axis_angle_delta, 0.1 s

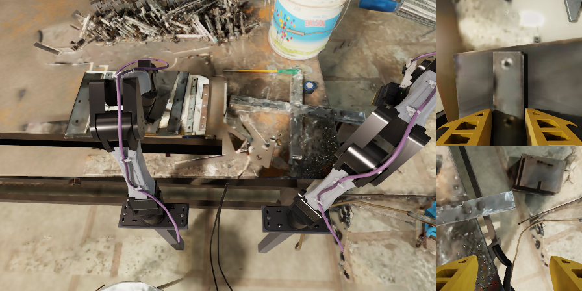R 297 -479 181, 44 -16 -88, -34 -94 0, 56. L 340 322 15, 9 42 -90, 98 -21 0, 24. Camera -197 25 803, 48 0 -88, 3 -100 1

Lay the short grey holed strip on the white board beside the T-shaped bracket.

right position: 0.0 0.0 0.0; gripper: 5.6
left position: 0.0 0.1 2.4; rotation: 0.50 -0.86 0.00 0.4; gripper: 0.0
